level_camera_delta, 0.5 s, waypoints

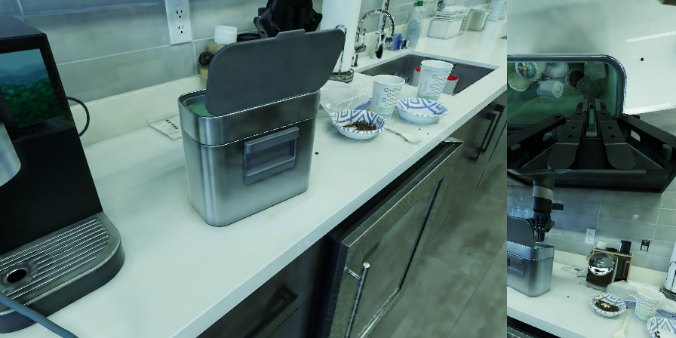R 58 152 582, -1 100 0, 83 1 55, 5. Camera 405, 0 54 84, 100 0 0

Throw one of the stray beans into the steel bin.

R467579485501498500515
